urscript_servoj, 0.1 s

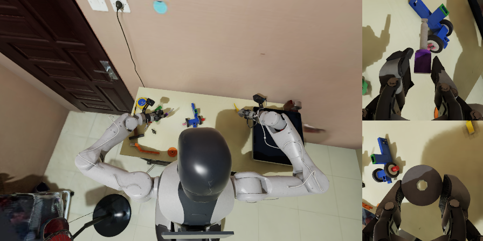R joints 93 -2 -84 -110 35 25 46, 445 -345 213, 52 38 -77, -12 -86 -50, 52. L joints 6 -20 8 -98 -23 -23 -24, 459 182 158, 37 -80 -48, -54 -60 59, 24. Camera 26 56 1227, 34 1 -94, -1 -100 -1
servoj([1.6182, -0.0373, -1.4643, -1.9237, 0.6116, 0.4308, 0.8074]) # right
rq_move(146) # right
servoj([0.1062, -0.3555, 0.1353, -1.7155, -0.4007, -0.4006, -0.4219]) # left
rq_move(204) # left

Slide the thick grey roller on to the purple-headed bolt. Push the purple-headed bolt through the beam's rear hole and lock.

servoj([1.2412, -0.1437, -1.1359, -1.8928, 0.7176, 0.4103, 0.7608]) # right
rq_move(233) # right
servoj([0.1541, -0.3895, 0.0677, -1.6681, -0.4869, -0.4015, -0.4771]) # left
rq_move(255) # left
